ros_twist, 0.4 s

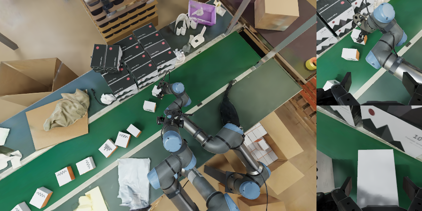R 652 450 557, 15 48 -86, 96 -29 0, 87. L 368 346 946, 48 4 -88, 2 -100 -3, 88. Camera 207 389 1877, 23 4 -97, 15 -99 0

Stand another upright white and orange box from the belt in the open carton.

right_twist: {linear: {x: 0.002, y: 0.007, z: -0.018}, angular: {x: -0.01, y: 0.00, z: 0.00}}
right_gripper: {position: 0.044}
left_twist: {linear: {x: 0.000, y: 0.000, z: 0.000}, angular: {x: 0.00, y: 0.00, z: 0.00}}
left_gripper: {position: 0.088}
